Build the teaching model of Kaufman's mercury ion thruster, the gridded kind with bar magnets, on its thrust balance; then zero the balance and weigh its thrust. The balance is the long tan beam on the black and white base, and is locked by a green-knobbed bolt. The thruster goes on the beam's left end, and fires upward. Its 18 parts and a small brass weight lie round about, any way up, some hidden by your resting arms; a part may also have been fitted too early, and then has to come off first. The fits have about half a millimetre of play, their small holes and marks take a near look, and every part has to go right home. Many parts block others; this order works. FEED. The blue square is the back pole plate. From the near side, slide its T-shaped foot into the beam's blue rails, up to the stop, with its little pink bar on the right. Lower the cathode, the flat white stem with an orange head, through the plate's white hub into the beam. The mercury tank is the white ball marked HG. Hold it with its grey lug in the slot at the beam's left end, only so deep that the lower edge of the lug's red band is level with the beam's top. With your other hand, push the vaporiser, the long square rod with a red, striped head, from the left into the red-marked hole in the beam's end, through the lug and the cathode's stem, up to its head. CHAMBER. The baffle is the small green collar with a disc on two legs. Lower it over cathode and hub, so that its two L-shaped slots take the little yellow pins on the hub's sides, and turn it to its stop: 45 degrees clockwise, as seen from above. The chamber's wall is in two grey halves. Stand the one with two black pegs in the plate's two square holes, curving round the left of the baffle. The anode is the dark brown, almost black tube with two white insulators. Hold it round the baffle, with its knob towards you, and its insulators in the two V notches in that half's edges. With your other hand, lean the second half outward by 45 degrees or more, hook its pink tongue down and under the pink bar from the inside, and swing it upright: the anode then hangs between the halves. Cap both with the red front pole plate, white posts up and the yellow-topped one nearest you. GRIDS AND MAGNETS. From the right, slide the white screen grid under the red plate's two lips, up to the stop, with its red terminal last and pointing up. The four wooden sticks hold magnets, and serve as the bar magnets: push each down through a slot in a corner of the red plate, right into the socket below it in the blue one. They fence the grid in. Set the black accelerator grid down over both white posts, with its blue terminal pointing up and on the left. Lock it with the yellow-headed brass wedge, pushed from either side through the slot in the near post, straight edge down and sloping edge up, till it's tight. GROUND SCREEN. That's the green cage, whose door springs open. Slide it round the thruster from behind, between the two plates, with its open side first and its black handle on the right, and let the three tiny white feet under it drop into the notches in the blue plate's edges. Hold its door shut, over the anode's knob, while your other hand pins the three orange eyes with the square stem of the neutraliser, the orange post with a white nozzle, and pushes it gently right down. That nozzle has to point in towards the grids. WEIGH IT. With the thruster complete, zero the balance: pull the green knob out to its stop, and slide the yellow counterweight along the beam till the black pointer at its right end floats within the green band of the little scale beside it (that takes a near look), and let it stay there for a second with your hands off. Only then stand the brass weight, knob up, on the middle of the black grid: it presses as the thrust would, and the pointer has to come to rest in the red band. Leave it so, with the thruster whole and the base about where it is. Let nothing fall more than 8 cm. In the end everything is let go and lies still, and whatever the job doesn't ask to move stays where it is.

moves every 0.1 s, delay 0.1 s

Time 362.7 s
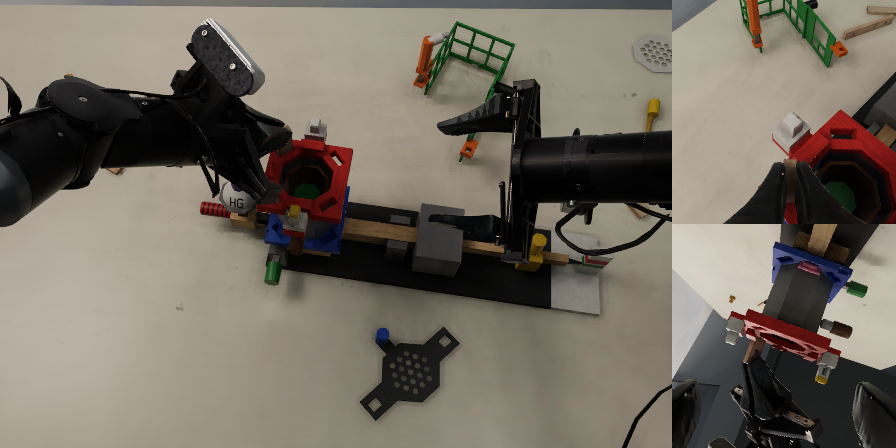C564 R524625327420554525492531405086 L487630344561564547560501420006

L501504500
L501504500
L501504500500501501495
L501504500
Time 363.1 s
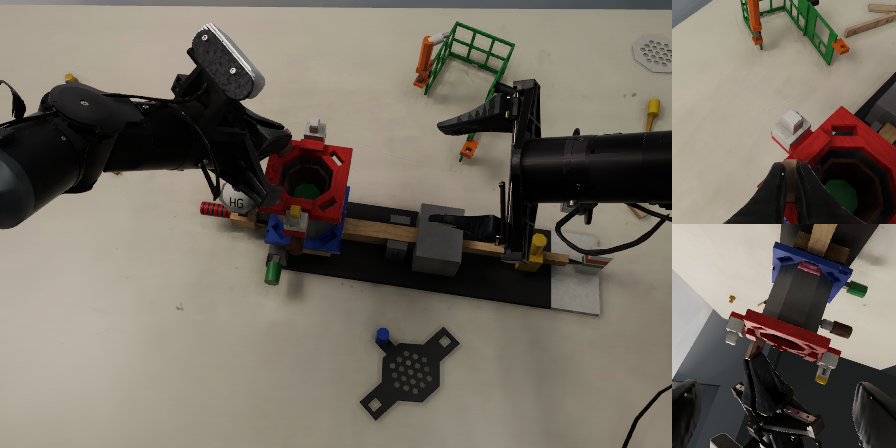C564 R524625327420554525492531405086 L487632344561564547560500420006

L501504500
L501504500
L501505500
L501503500
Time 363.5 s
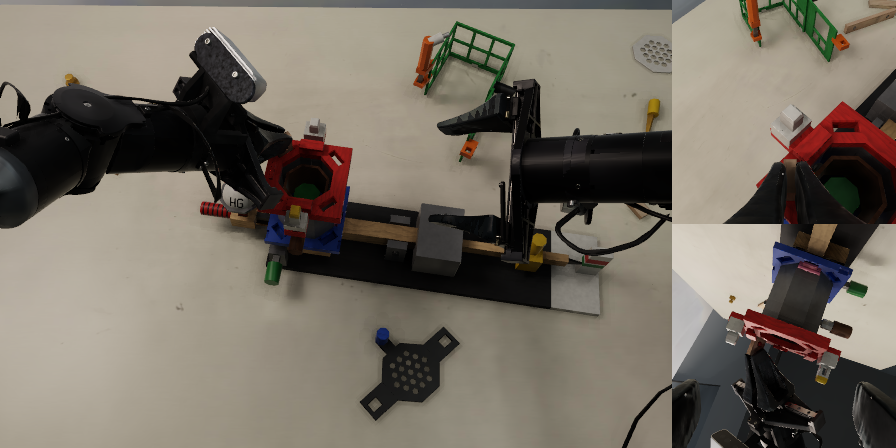C564 R524625327420554525492531405086 L487633344561564546560501420006

L501503500
L501503500
L501503500
L501502499
L501502499
L501503500
L501502500
L501502499
L501502499
